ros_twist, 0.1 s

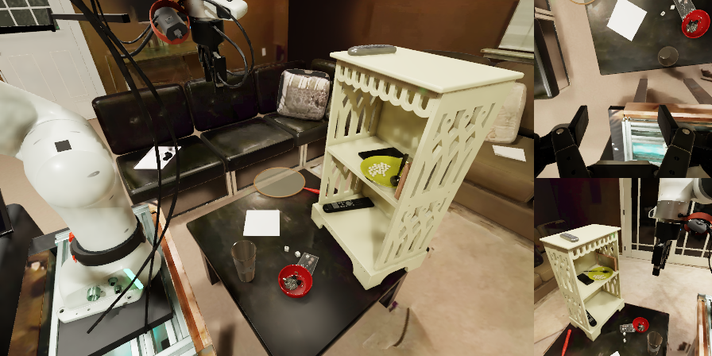R 332 172 712, 5 20 -98, -7 -98 -20, 76. Camera 101 -499 915, 40 70 -59, 86 -51 -2

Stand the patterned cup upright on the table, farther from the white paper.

twist: {linear: {x: 0.043, y: 0.008, z: -0.272}, angular: {x: 0.02, y: 0.09, z: 0.08}}
gripper: {position: 0.057}
